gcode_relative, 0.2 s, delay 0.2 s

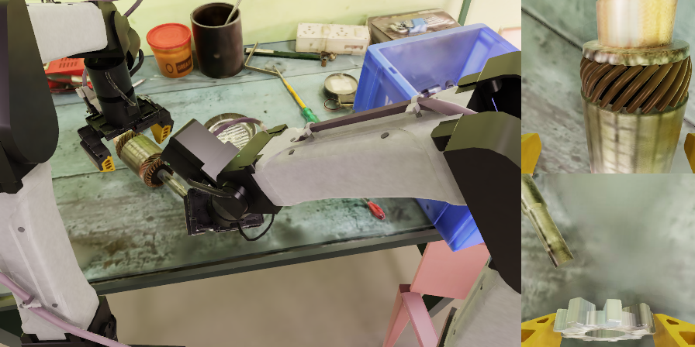R 231 92 52, 37 27 -89, 29 -94 -17, 56. L 357 260 69, -5 6 -100, 72 -69 -7, 94. Camera -79 2 561, 62 4 -79, 3 -100 -2

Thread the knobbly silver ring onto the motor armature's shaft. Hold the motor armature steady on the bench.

T1 G91 G1 X-0.2 Y4.0 Z-2.6 A0.4 B-4.7 C4.2 S15.4
T2 G91 G1 X3.8 Y7.5 Z23.3 A-0.3 B0.8 C0.0 S93.8
